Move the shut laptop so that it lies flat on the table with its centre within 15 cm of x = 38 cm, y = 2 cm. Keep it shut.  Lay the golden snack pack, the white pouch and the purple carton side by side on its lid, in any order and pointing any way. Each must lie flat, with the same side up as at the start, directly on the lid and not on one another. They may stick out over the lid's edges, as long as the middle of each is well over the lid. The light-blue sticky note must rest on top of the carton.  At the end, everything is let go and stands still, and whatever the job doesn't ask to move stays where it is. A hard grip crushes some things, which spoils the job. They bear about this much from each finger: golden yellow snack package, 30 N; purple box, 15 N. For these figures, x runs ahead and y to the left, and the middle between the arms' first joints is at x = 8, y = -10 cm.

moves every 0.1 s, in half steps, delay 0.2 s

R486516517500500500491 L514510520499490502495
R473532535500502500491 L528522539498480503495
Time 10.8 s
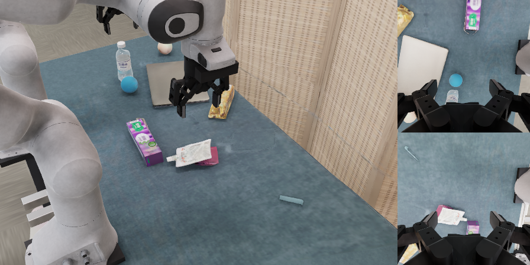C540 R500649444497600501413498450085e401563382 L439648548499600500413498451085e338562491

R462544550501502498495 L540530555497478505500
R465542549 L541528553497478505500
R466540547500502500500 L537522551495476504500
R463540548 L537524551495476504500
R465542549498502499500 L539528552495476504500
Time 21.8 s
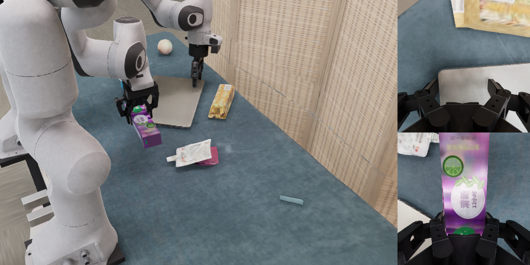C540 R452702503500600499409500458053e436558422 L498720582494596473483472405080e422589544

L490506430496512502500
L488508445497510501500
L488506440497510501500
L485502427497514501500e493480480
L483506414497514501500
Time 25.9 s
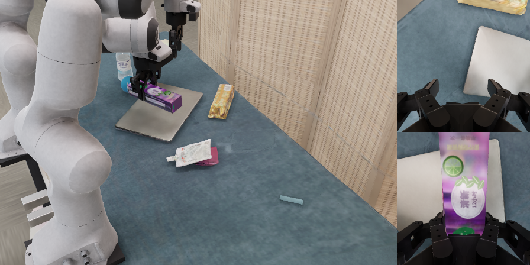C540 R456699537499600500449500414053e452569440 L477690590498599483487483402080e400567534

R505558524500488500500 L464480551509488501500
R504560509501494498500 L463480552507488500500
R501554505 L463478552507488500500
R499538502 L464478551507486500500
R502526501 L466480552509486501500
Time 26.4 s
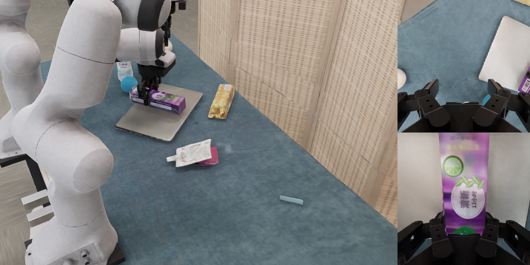C540 R457713544499600500462500407053e459578450 L467684606500600491499491400080e395565534

R502510504500500500516 L466480552508488502500
R501502503500500500516 L466480552508488502500
R500498500498500499512 L472482541506490501500
L477486533506492501500
R500480500 L489494515504496500500
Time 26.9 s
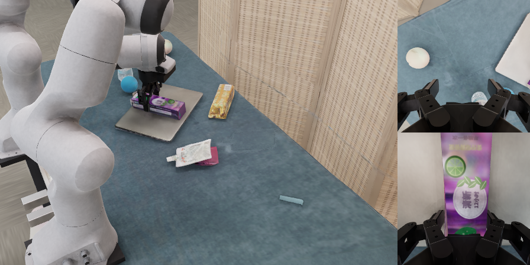C540 R457716544499600500462500407067e460581452 L459679618500600497509497400080e393564535

R500462500 L497498505
R503438499500502500500
R506428497500504500500
R506446497
R521458500498518499514
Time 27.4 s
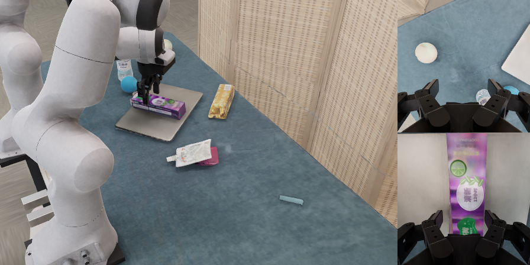C540 R457707545499600500461500408069e458577449 L457678621500600500512500401080e392564535

R537462508500534500514
R558466515500538500510
R562476517498538499500
R561496519497538501500
R561502521500536500500
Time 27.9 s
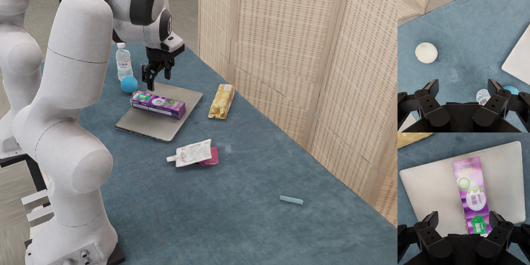C540 R467696547499600501440500420082e457574445 L457678621500600500512500401080e392564535

R564502521500536500500
R562500520498538499500
R561500521497538501500
R563502522498538499500
R564504521498538499500
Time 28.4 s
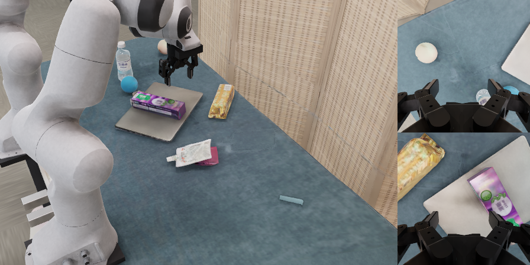C540 R483696552499600501416499446082e461578448 L457678621500600500512500401080e392564535

R562506520498538499500
R561506521500538500500
R563506522500538500500
R563508522498536499500
R561510521497536501500
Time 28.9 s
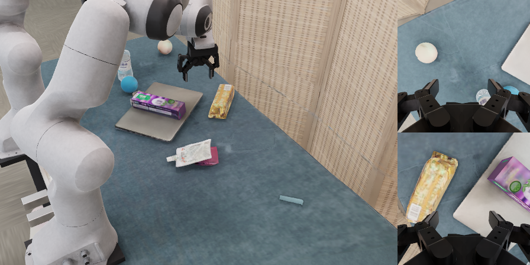C540 R500697557499600501402499479082e465585453 L457678621500600500512500401080e392564535

R536506514498522499500
R532506512498518499500
R532504512498522499500
R540506514500524500500
R526506508500514500500
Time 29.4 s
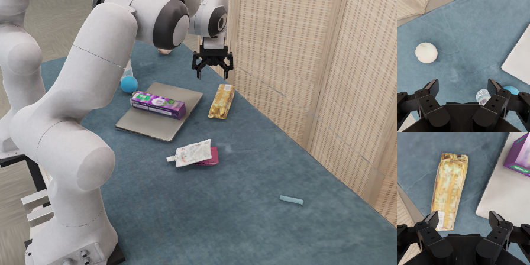C540 R512699561499600500400499504082e468593458 L457678621500600500512500401080e392564535

R515502506498510499500
R515500506498512499500
R521502507500512500500
R518504506500510500500
R513502505498508499500
